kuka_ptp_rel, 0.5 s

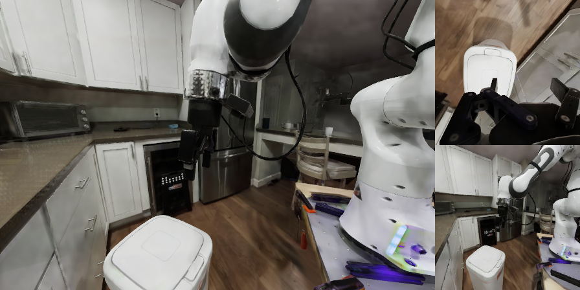R joints 11 -11 8 -150 8 146 10, 427 156 72, 8 9 -99, -7 99 8, 88. Camera 272 429 213, 36 -91 -22, -93 -37 1

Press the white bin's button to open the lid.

PTP_REL {A1 3.17, A2 27.53, A3 -5.83, A4 7.74, A5 -0.18, A6 22.67, A7 0.54}
